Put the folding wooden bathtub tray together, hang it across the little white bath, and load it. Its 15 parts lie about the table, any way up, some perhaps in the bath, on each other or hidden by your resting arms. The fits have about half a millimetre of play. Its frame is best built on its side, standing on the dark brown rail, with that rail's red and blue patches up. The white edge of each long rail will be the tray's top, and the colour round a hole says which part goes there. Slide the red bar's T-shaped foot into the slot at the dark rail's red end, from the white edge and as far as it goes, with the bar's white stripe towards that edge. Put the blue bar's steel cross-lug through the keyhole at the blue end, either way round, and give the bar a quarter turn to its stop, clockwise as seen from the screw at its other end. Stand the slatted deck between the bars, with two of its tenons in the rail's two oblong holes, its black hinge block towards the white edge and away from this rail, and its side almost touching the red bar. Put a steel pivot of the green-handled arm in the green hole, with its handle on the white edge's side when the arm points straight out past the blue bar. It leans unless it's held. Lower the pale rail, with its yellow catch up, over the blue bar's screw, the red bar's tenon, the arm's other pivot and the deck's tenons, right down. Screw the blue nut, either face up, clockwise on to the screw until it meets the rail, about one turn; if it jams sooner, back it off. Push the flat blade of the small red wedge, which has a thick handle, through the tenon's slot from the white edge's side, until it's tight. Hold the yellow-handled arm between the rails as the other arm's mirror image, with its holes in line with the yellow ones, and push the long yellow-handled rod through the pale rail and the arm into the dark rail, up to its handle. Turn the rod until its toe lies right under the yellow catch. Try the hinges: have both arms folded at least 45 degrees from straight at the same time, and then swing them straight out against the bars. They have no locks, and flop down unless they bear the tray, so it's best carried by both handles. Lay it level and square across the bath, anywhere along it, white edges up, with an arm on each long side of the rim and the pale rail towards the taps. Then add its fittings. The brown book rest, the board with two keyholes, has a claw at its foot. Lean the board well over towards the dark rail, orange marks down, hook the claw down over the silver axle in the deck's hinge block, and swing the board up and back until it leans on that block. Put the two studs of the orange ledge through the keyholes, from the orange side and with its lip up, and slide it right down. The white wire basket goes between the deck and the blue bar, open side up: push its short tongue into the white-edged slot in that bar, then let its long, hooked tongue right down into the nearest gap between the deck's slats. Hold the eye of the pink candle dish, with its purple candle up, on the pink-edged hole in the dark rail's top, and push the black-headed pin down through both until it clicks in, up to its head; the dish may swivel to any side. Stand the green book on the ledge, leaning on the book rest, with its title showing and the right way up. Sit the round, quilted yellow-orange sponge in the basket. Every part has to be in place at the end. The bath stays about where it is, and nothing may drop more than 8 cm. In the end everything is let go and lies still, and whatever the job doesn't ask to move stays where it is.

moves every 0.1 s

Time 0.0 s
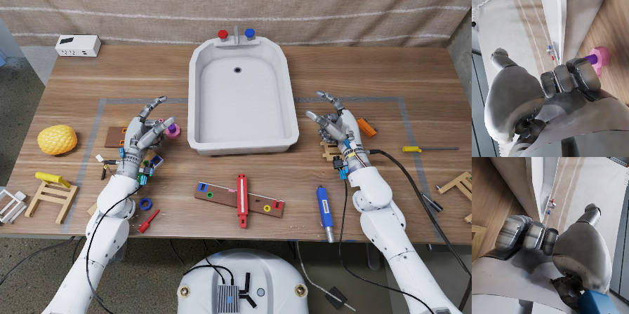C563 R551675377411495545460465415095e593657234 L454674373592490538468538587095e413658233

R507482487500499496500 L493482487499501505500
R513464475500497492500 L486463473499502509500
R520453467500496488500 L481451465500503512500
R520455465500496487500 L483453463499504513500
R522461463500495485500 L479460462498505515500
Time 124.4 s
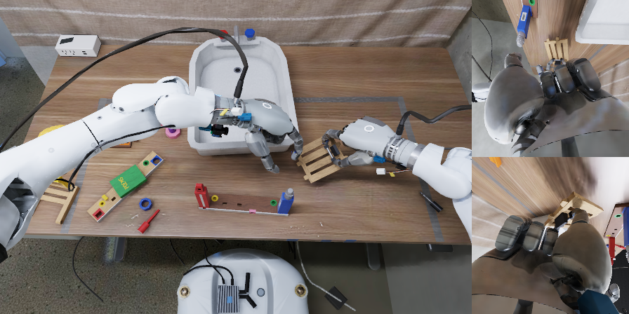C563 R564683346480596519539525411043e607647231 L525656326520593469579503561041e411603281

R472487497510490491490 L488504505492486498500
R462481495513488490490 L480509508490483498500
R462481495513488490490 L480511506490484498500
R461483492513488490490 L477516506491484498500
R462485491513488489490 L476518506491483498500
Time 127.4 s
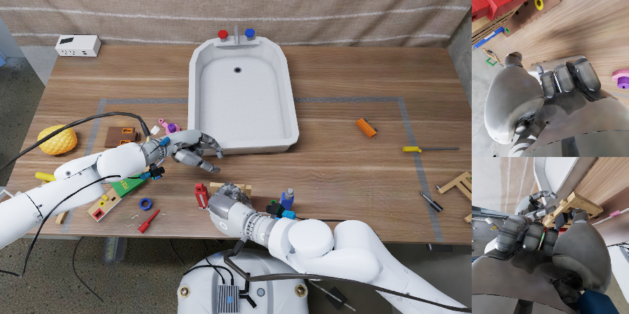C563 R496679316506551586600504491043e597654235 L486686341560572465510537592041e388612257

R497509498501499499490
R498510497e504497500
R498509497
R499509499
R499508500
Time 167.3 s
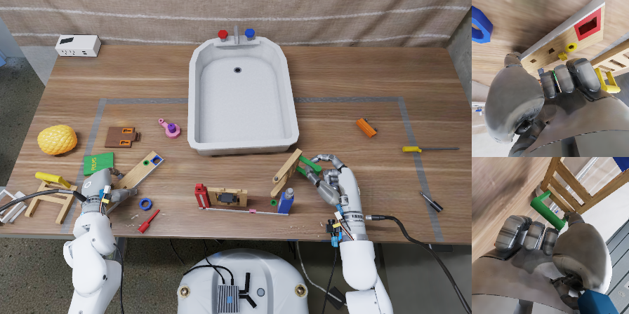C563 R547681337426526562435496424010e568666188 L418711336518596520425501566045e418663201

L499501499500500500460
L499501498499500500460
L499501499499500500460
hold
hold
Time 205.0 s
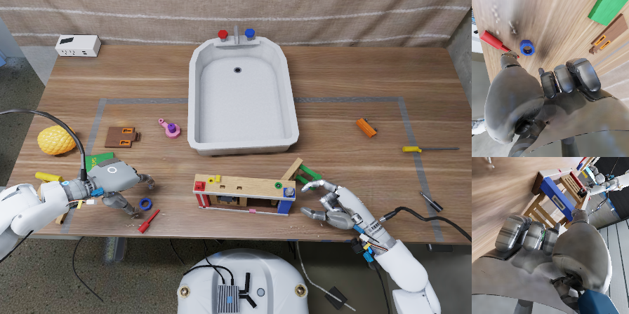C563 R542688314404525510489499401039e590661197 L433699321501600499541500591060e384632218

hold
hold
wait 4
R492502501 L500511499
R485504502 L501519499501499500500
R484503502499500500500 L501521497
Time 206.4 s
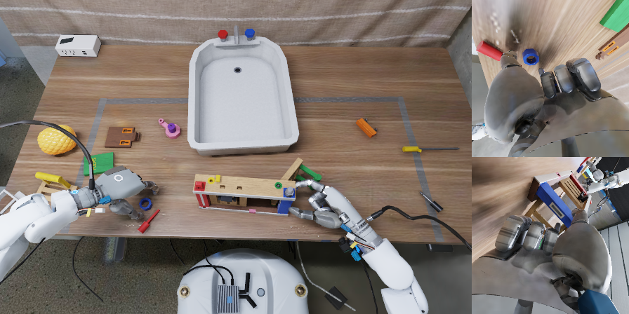C563 R535690315404526509490498401039e588662198 L434708320501600500541499591060e386636218

R493501501 L499505501
R491501501 L499505501
R493500501 L499504501
R496499501 L500504500
L499504501
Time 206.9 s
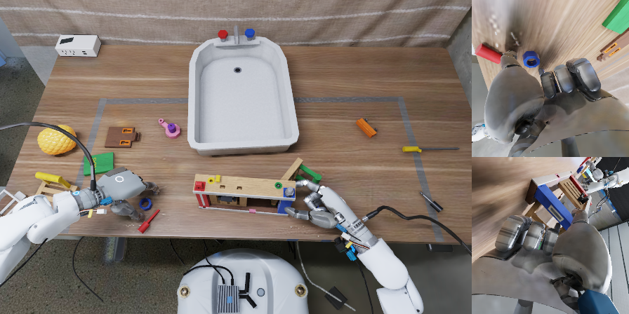C563 R533691315404526509490498401040e587663198 L434710321501600500541499591060e387636218

L499503501
L499502501
hold
hold
hold
R500500500500500500460 L500501500500500501460
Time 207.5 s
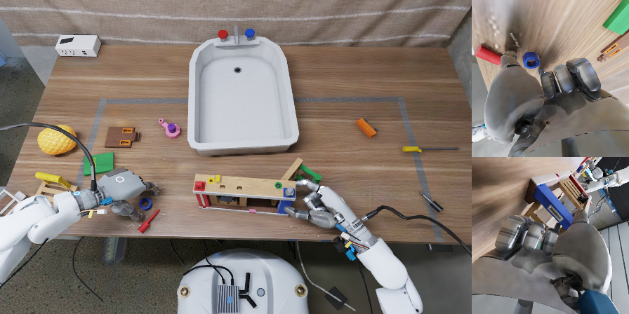C563 R532690316404526510490499401040e586663198 L434710321502600500541499591060e387637218

R500500500500500500460 L500501500500500501460
R500500500500500500485 L500500500500500500467
R500500500500500500485 L500500499500500500473
R500500500500500500485 L500500500500500500473
L500500500500500500473
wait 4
L501485499
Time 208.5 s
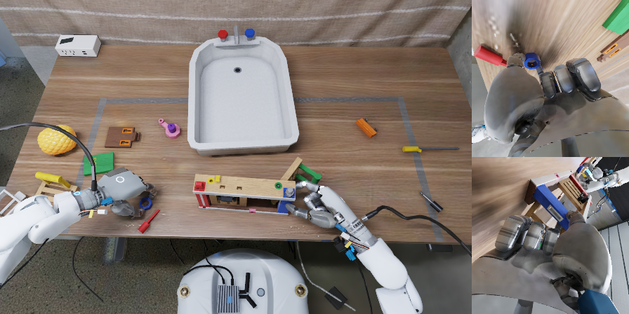C563 R532690316404526510490499401018e586663198 L434710320501600500541499591030e386636218

L501469498
L509456497
L516452495500499501490
L525450492
L527450492
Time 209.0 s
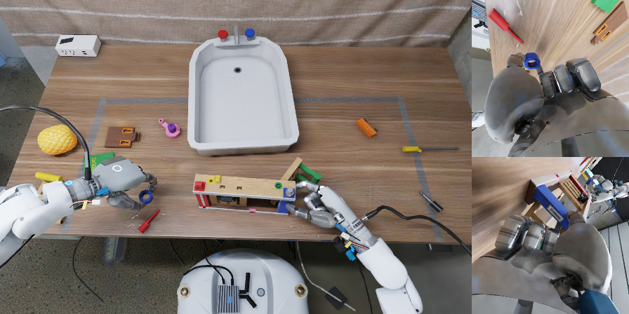C563 R532690316404526510490499401018e586663198 L441688318501600499539500592030e383630214

L532453493501500500490
L535454494
L543461495500499500490
L548466497
L547475497
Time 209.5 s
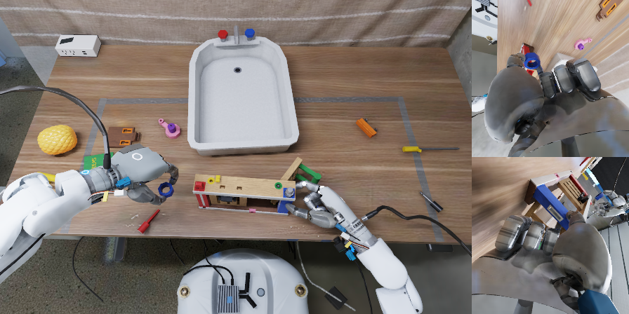C563 R532690316404526510490499401018e586663198 L457670316501600499537501593030e382629216

L542483497
L539487498
L525491499
L526492499500500500490
L531494500
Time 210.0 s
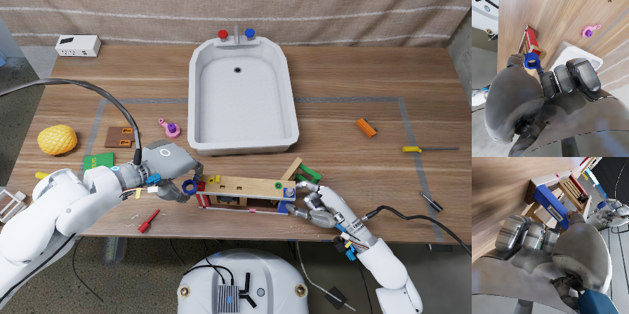C563 R532690316404526510490499401018e586663198 L474665315500600499536501593030e385631226

L541491499
L528494499
L528495499
L532497501
L541496499500500499490
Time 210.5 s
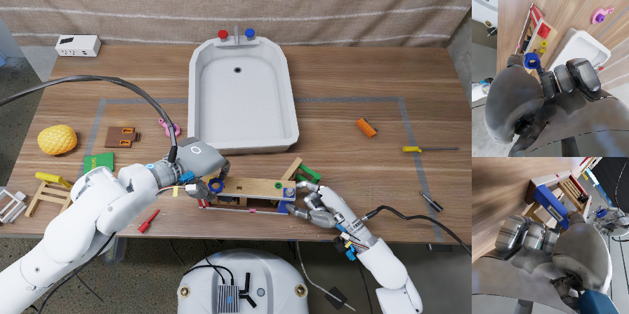C563 R532690316404526510490499401018e586663198 L489663315500600500536500593030e392638237

L528497498
L528499498
L532500502e519505528
L540501500e524505533
L526501499
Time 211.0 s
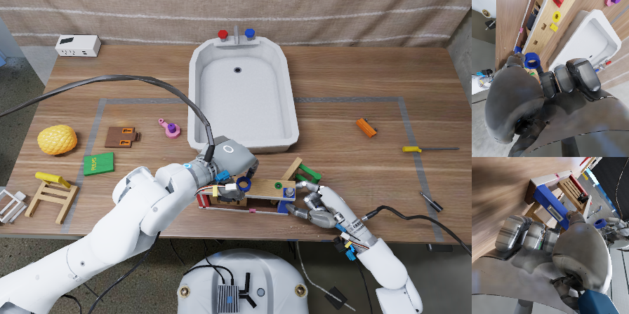C563 R532690316404526510490499401018e586663198 L503662315501600500535500594030e401642248

L526502499499501500490
L531502503499499501490
L535502500e525500528
L533504499e520496525
L528506502
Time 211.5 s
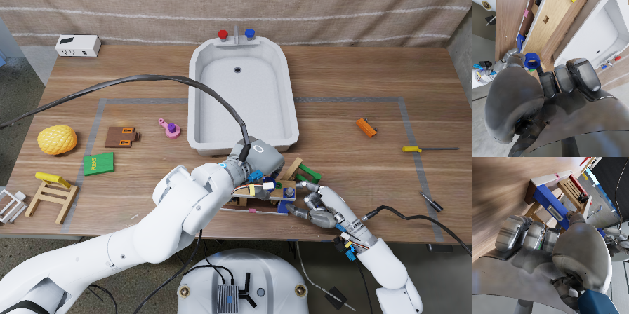C563 R532690316404526510490499401018e586663198 L519663315501600499535500594030e413644259

L525506501
L517505500
L512505500e506494511
L510506501e503492511
L508506501500499501490
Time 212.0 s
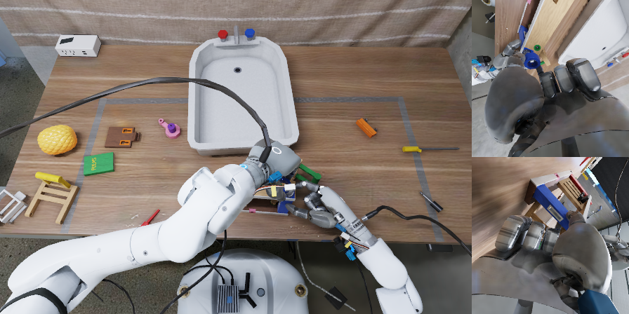C563 R532690316404526510490499401018e586663198 L526665315501600499535501594030e419643263

L508505500
L508505500
L507505501e501493508
L506504501e500491509
L504503501
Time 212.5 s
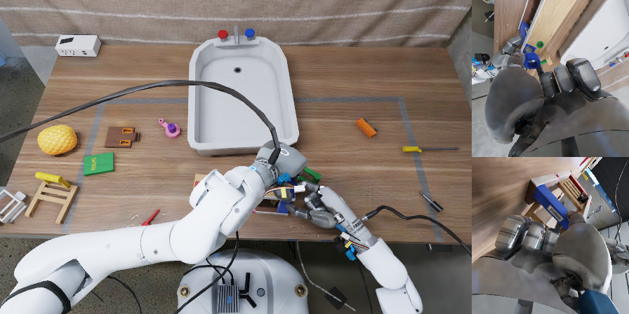C563 R532690316404526510490499401018e586663198 L530667315500600499534501594030e421641266

L502503500
L501501500
hold
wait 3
L501503501
L501506501
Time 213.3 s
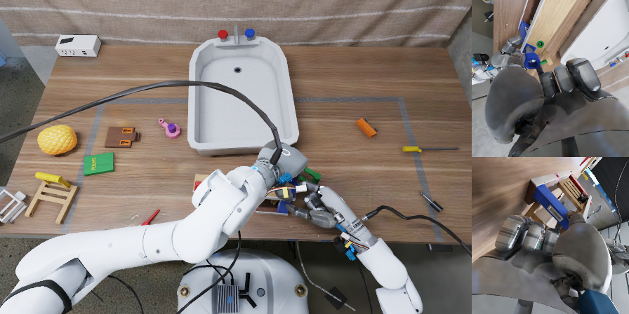C563 R532690316404526510490499401018e586663198 L530668316500600499534501594030e421641266

L500508500
L500509498
L499510498
L499509499e495497500
L499508499e495495502
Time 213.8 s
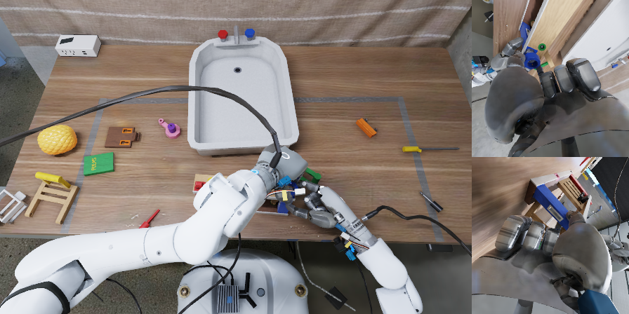C563 R532690316404526510490499401018e586663198 L531671315501600499534501594030e421642266

L499506500
L500504500
L499504499
L499505499
L499505499
